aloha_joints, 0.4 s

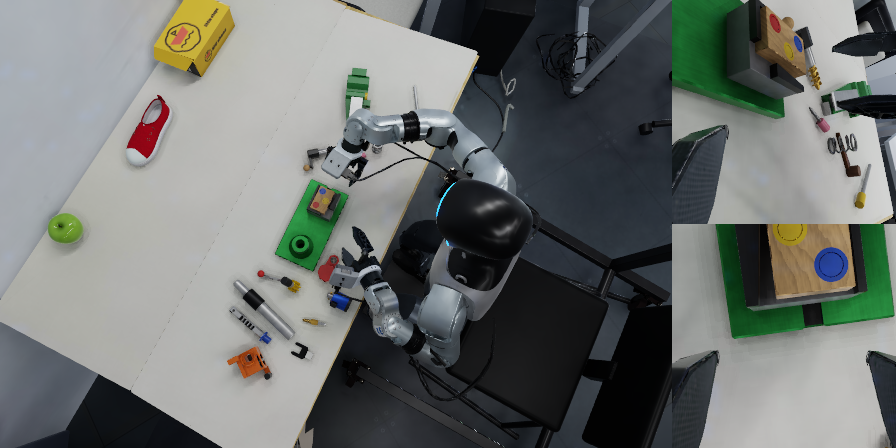R joints -71 -43 44 10 7 46 74, 331 -73 83, 4 47 -88, 100 -9 0, 63. L joints 11 14 12 -48 -100 51 34, 227 68 110, 77 -56 -31, -3 -51 86, 80. Camera 156 274 1159, 11 -21 -97, -88 -47 0
[0.186, 0.240, 0.208, -0.837, -1.740, 0.885, 0.596, 1.00, -1.239, -0.755, 0.771, 0.166, 0.130, 0.795, 1.300, 0.79]

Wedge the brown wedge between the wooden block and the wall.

[0.186, 0.240, 0.208, -0.837, -1.740, 0.885, 0.596, 1.00, -0.966, -1.032, 0.592, -0.172, 0.316, 0.976, 1.109, 0.80]
